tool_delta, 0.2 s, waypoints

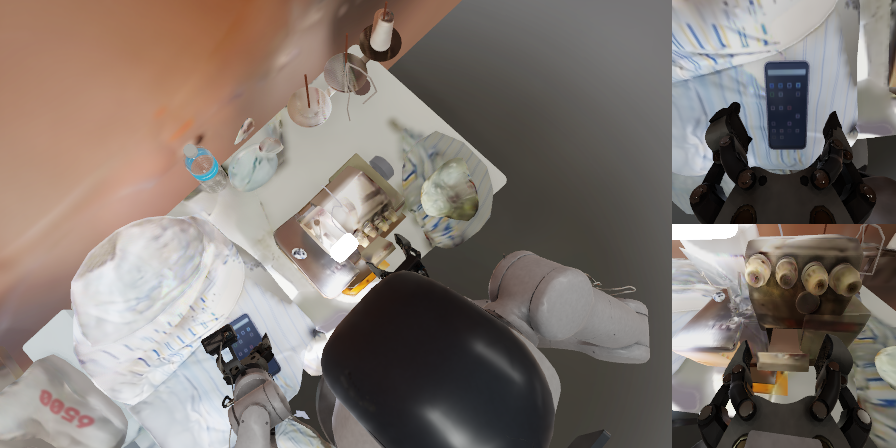R 110 1159 178, -70 12 70, 70 -1 71, 91. L -212 1168 -58, -29 87 41, 84 2 54, 102. Camera 1269, 0 98 20, 100 0 0

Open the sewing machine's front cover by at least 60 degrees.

R508521508500482501501 L500500500500500500501
